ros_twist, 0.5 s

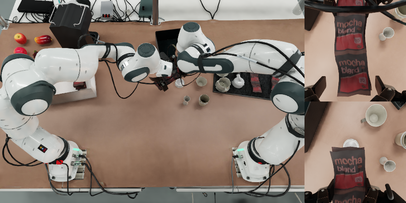R 419 -119 197, -2 4 -100, -80 -59 -1, 57. L 347 -11 204, 11 -18 -98, -83 -56 1, 90. Camera -191 18 1187, 40 1 -92, 0 -100 -1

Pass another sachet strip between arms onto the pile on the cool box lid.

right_twist: {linear: {x: -0.006, y: 0.009, z: 0.000}, angular: {x: -0.01, y: 0.01, z: 0.00}}
right_gripper: {position: 0.017}
left_twist: {linear: {x: 0.004, y: -0.005, z: -0.008}, angular: {x: 0.01, y: -0.01, z: 0.01}}
left_gripper: {position: 0.090}
